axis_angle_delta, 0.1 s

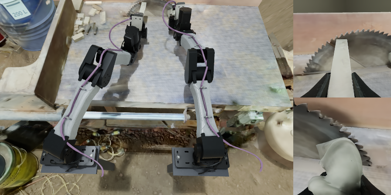R 752 -189 32, 93 14 -35, 15 -99 0, 33. L 676 3 80, 99 -16 4, -16 -99 0, 23. Camera -63 -41 726, 41 0 -91, 2 -100 0

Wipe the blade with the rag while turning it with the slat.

right position: -0.1 0.0 -0.3; rotation: -0.22 0.98 0.02 0.3; gripper: 0.0
left position: -1.2 0.1 0.2; rotation: -0.01 0.60 0.80 0.6; gripper: 0.0
